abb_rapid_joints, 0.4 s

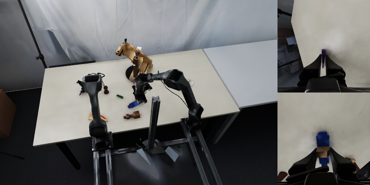R joints 48 121 -79 8 52 111, 256 11 29, -1 5 -100, -92 -38 -1, 36. L joints -3 124 -66 70 41 -37, 429 409 19, 32 60 -73, -28 -68 -68, 9. Camera -560 166 1146, 62 -12 -78, -18 -98 0
T_ROB_R: MoveAbsJ [48.2,121.1,-79.3,8.0,52.1,110.8], vmax, fine, tool0;
T_ROB_R: g_MoveTo 36.2;
T_ROB_L: MoveAbsJ [-3.5,124.1,-66.0,69.9,41.2,-37.0], vmax, fine, tool0;
T_ROB_L: g_MoveTo 8.6;

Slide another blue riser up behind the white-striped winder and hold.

T_ROB_R: MoveAbsJ [48.2,121.6,-79.3,8.0,52.0,111.0], vmax, fine, tool0;
T_ROB_R: g_MoveTo 24.1;
T_ROB_L: MoveAbsJ [-3.6,124.8,-65.9,70.1,41.2,-38.0], vmax, fine, tool0;
T_ROB_L: g_MoveTo 0.0;
